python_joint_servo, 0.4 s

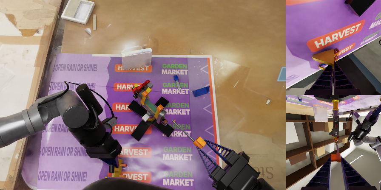R joints 21 -53 14 -111 -161 46 -40, 274 -145 216, 55 83 -5, -83 55 -1, 27. L joints -32 52 -50 -102 90 74 48, 180 94 36, -37 -49 -79, 14 -87 47, 5. Camera 153 -4 862, 34 7 -94, 21 -98 0
right.servo_j([0.374, -0.927, 0.245, -1.934, -2.807, 0.795, -0.706])
right.gripper.move(0.027)
left.servo_j([-0.557, 0.900, -0.865, -1.781, 1.566, 1.286, 0.835])
left.gripper.move(0.005)

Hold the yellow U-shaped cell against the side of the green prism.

right.gripper.move(0.000)
left.servo_j([-0.543, 0.983, -0.803, -1.910, 1.616, 1.281, 0.772])
left.gripper.move(0.000)
